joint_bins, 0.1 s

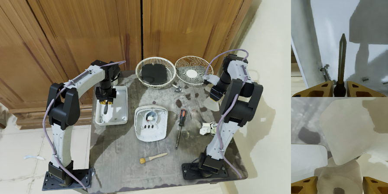R joints -21 113 93 -70 1 -62, 352 -445 100, 2 -1 -100, 66 -75 2, 46. L joints -27 124 105 -78 -4 -26, 355 144 80, -6 11 -99, -2 -99 -11, 13. Camera -177 -28 880, 57 -4 -82, -6 -100 0

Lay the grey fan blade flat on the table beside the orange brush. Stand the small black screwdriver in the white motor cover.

128 127 128 128 129 128 0 128 128 128 128 128 128 0
